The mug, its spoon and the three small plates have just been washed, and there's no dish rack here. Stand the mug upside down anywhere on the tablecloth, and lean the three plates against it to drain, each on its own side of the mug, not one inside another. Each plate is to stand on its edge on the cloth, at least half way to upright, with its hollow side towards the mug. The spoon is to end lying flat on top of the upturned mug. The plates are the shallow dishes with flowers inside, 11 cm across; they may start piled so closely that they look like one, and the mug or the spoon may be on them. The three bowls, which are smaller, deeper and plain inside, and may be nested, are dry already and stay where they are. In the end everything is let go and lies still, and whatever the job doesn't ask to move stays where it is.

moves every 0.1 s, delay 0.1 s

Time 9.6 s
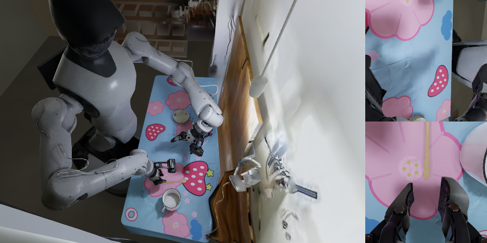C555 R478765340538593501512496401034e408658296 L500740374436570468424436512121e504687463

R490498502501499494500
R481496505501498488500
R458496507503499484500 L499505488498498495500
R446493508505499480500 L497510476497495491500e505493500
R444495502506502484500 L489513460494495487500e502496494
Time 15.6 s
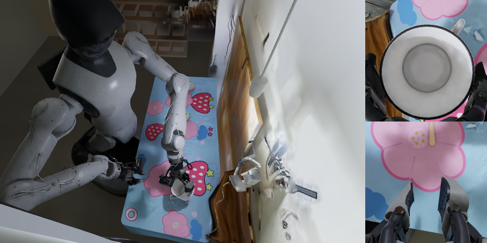C555 R453760341572569505507500400034e370662293 L505754322519567428429560538111e499686443

L508495529501518466490e514493527
L505497531500516466490
L501496531500516466490
L497497531501516466490
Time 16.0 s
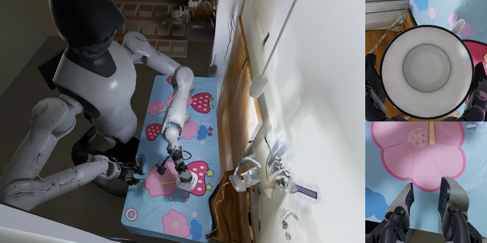C555 R453760341572569505507500400034e370662293 L509751334531553421479585549111e505682453

R508494501506501503500 L494496530501514465490
R516488502513502506500 L490496530501514465490
R534474501519502508526 L485497529501514465490
R543467502523502511526 L484497528501513465490e501500508
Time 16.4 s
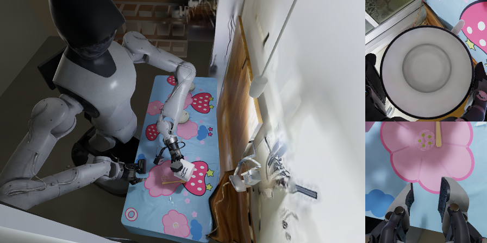C555 R456757343566573515505516401039e370660293 L506748345537535414535581548111e508678457

R553459501522500511540 L479498527502512465490e499503505
R553459503522498511530 L476499526502511465490
R552459504521496510540e540495498 L474500520503510470490
R549463505520495512531e545498500 L476499516503509475490
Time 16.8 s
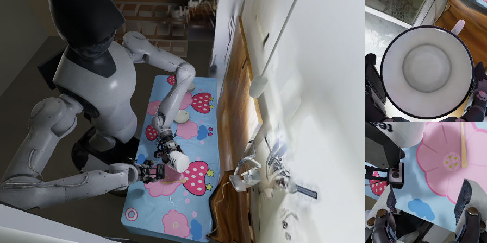C555 R474742346551574544498552414090e380655292 L498746356536517408577550540111e508678458

R538472505517495511524 L484498510501506482490
R529480505513495508511 L489499506501504488490
R517490503509496507500 L494500503500502494490
R511495501505497504500 L498500501
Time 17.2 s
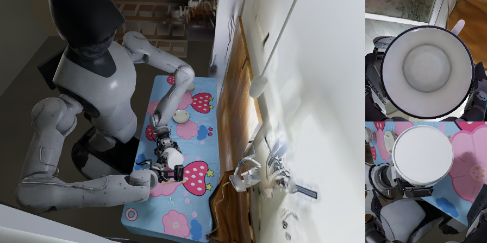C555 R487731349536567564494571429120e394655292 L492745359532512406589529534111e508679456

R505499500502499502500
R502500500
hold
hold
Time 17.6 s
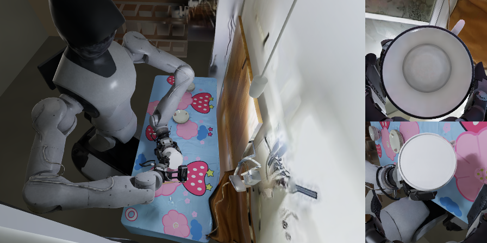C555 R489730349533566567494573432120e398655293 L491745359532511406590529534111e508679456

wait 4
R502506506
R504513513
R505519520
R506523523
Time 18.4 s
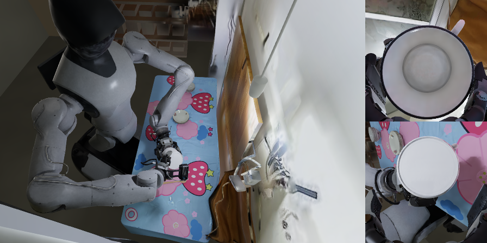C555 R490733352534566567494573432120e401657294 L491745359532511406590528534111e508679456

R505521521
R504517517
R504513511
R503511509
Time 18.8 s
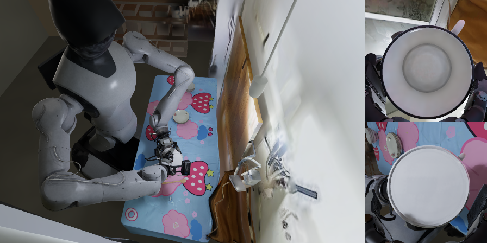C555 R493740360533566567494573432120e407660296 L491745359532511406590528534111e508679456

R502508506
R501505504
R500503501500500500460
R500502500500500500460
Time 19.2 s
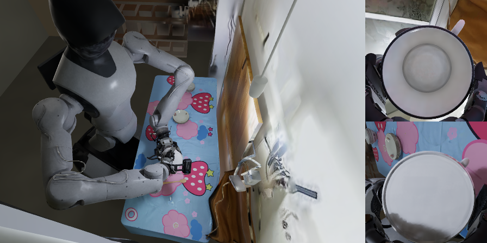C555 R494743362533566567493573432116e409662297 L491745360532511406590528534111e508679456

R499501502500499500460
R499500502500499500460
R499500502500499500460
Re498504500
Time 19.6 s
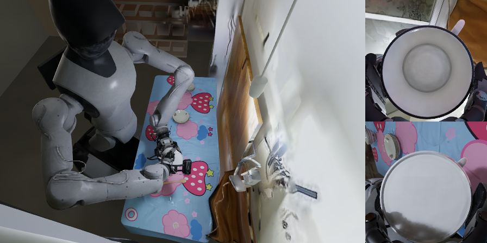C555 R494743362533566567493573432112e409662297 L491745360532511406590528534111e508679456

Re498504500
hold
hold
hold
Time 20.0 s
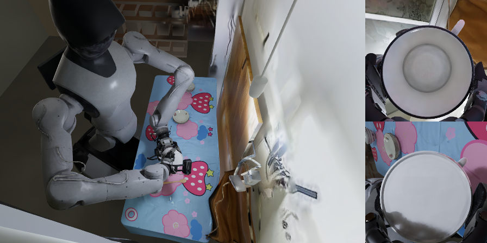C555 R494743362533567567494572431112e409663297 L491745360532511406590528534111e508679456

hold
L500499500500500500514
L500499500500500500512
L500499500500500500509
R501499500500500500460
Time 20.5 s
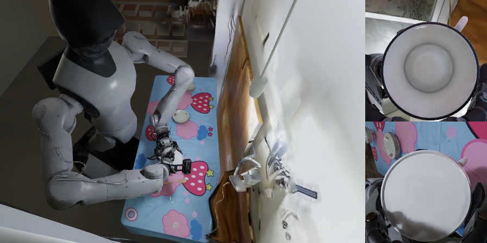C555 R494743362532566567494572431109e409663297 L491745359532511406590529534120e508679456

R501499500500500500460
R501499500500500500460 L501501501
L501501501
L499501507
L497500513
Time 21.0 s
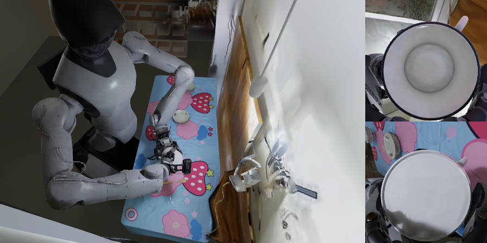C555 R494743362532566567494573431109e409663297 L491744360532511406590529534121e508679457

L494500522
R501500498 L492502529
R501500498 L493503528
L494504524
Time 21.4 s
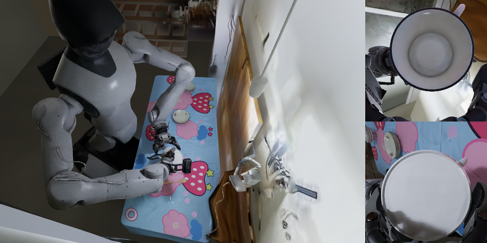C555 R494743363532566568494573432108e409663297 L488742367532509406590529533121e509678461

L496504517
L497504512
L508500515505498505500
L519497521510497509500
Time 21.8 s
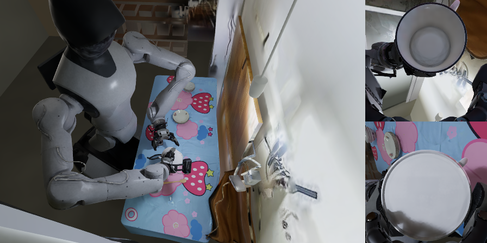C555 R494743363532566567494573431108e409663297 L487742373532511406589530534121e510676465

L534491530514494513500
L542488537515492516500
L546488540514491515500
L547490540514491514500
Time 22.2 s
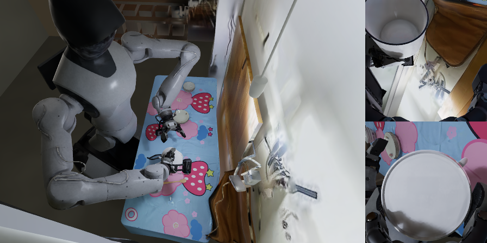C555 R494743362532566567494573431108e409663297 L500739385534536413579540547121e514658479

R502505512496494493490 L547491541512491514500
R505511524491488487490 L548491541510490513500
R503519545487479480490 L548494543510489512500
R503524557484473475490 L547495542509488512500
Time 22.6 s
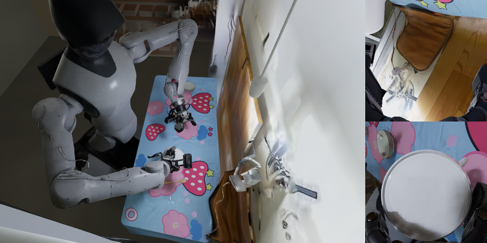C555 R496746367535568564513564424108e413664299 L517736401533557425563546563121e509640498

R500525560483470474490 L542496537506487511500
R499523557484470474490e528517523 L536496532503488510500e478501531
R497520549484471474490e523516521 L523499523502490509500e483506523
R498517543485471473490 L516499516500491507500
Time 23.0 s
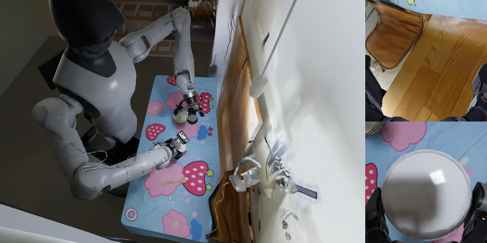C555 R498756388537571560564528428108e425668307 L532734414534568435545549575121e500636511

R497521529489479482490 L507500508500495504500
R497526516493488490490 L504502505
R498523506497495495490 L500503503
R497517504e499514505 L500503503
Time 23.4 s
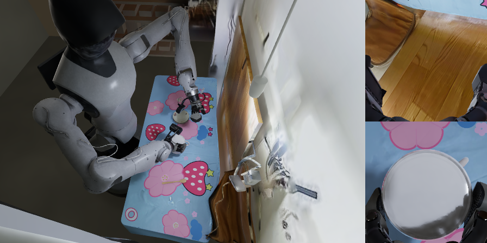C555 R498764397538570560584500446108e431671313 L535733417534570437539551577121e498637515

R499511502e498511503 L500503503
R499507502 L500503503
R500503502 L500503503
R500501503 L500503503
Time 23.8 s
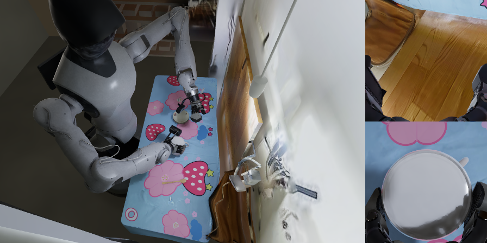C555 R498768397538571560584500446108e431675315 L535733417534570437538551577121e498637515

R500500502 L500503502
R500500502 L500502502
R499500502
R499500502
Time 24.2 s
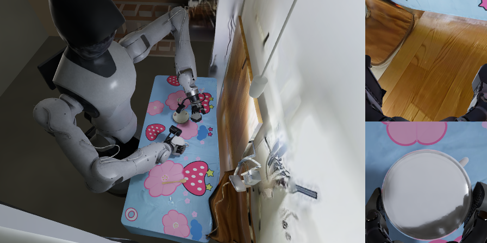C555 R498768397538570560584500446108e431675315 L535734417534570438538550578121e498637515

R500500502
R500500502
R499500502
R499500502
R499500502
R499500502
R499500502
R499500502
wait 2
R500500501500500500514
R500500501500500500513
R500500500500500500511
R500500500
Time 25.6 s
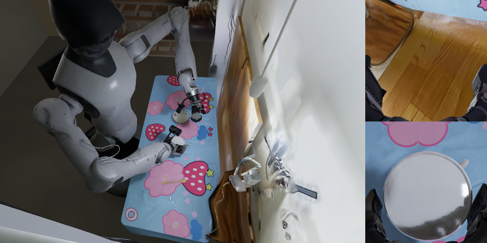C555 R498768398538570560584500446119e431675315 L535734417534570438538550578121e498637515

hold
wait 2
R498497496
R496494493
R495489488
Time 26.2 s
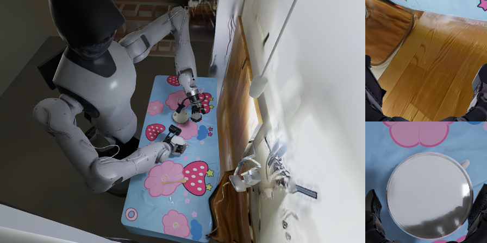C555 R497767398538570561585500447120e430674314 L535734417534570438538550578121e498637515

R493486485
R492482484
R492480484
R494480486
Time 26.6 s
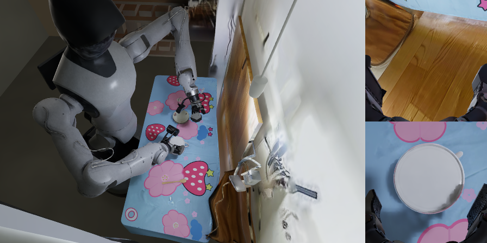C555 R494761393538570560585500447120e427670309 L535734417534570438538550578121e498637515

R495482488
R497488492
R498492494e492499494
R499496496e494502496
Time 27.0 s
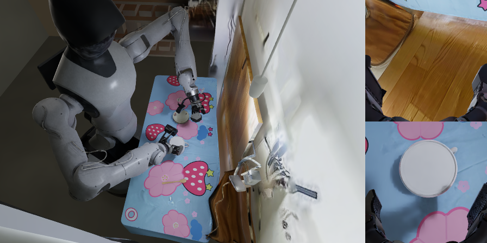C555 R492755389538570560585500447120e423665305 L535734417534570438538550578121e498637515

R499499498
hold
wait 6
R501499488498507504500
R503497477497514507500
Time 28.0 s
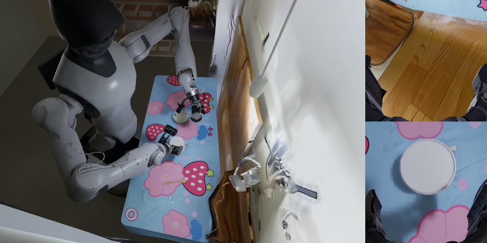C555 R492754388538571559583501445120e421665304 L535734417534570438538550578121e498637515

R504498464497519508469
R503503454496522509469
R501510447495523510460
R500513446496523509468
